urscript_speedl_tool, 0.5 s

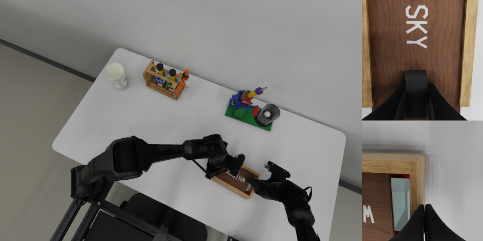R 291 811 20, -10 99 10, 86 14 -48, 0. L 143 797 103, 19 98 -11, -49 0 -87, 18. Camera 869, 0 94 34, 100 0 0

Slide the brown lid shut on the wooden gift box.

speedl(in_tool([0.000, 0.000, 0.000, 0.00, 0.00, 0.00]), a=5) # right
rq_move(255) # right
speedl(in_tool([0.025, -0.001, 0.006, 0.00, 0.00, 0.00]), a=5) # left
rq_move(255) # left
